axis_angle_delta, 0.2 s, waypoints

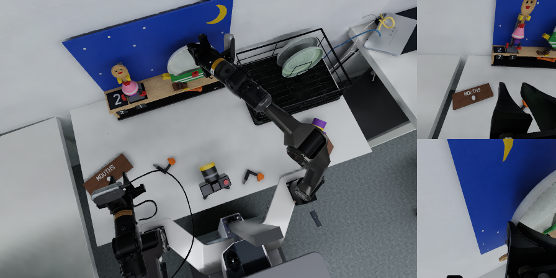R 524 -35 367, 88 36 -32, -35 2 -94, 4. L 215 307 266, 89 5 -45, 5 -100 -1, 31. Camera 23 72 1080, 26 -8 -96, -32 -95 0

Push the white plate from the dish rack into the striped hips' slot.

right position: 0.3 0.0 -1.6; rotation: -0.65 0.76 0.01 2.0; gripper: 0.0
left position: 0.0 0.0 0.0; gripper: 3.2
